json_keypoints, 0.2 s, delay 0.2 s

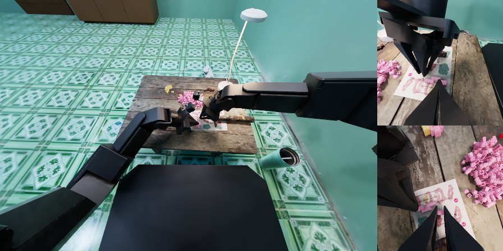R 513 -43 23, 11 46 -88, 96 -28 -2, 12. L 469 -14 26, 16 -85 -50, -98 -17 -2, 0. Base. Camera 218 24 439, 50 -1 -86, 1 -100 1
{"right": {"points": [499.1, -98.2, 128.1, 497.1, -38.0, 23.1, 528.2, -47.1, 22.3]}, "left": {"points": [450.2, 88.3, 85.8, 459.5, -15.9, 26.2, 479.2, -12.4, 26.5]}, "base": [0.0, 0.0, 0.000]}

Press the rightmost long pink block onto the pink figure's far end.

{"right": {"points": [521.8, -89.4, 124.6, 505.6, -30.9, 20.1, 534.1, -31.6, 19.2]}, "left": {"points": [450.1, 88.5, 85.7, 459.6, -15.7, 26.1, 479.3, -12.2, 26.5]}}
